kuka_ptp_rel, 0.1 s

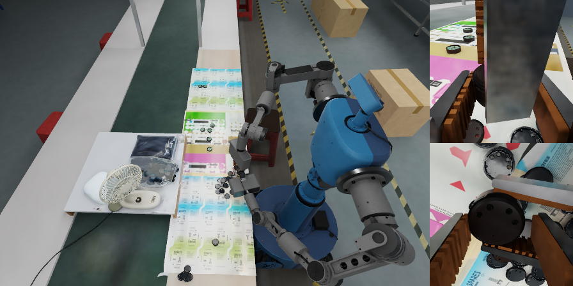R joints -7 98 -60 -99 -85 39, 404 -82 82, 5 2 -100, -47 88 0, 33. L joints 46 80 -60 -17 -24 -31, 400 -78 65, 28 -95 -12, -96 -28 0, 29. Camera 498 597 1124, 2 -63 -78, -100 -3 0

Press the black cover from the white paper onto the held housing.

R: PTP_REL {A1 1.21, A2 -0.13, A3 -0.53, A4 1.14, A5 -0.51, A6 0.27}
R: GRIP(43.2)
L: PTP_REL {A1 0.02, A2 -0.02, A3 -0.04, A4 0.02, A5 -0.05, A6 0.00}
L: GRIP(19.5)
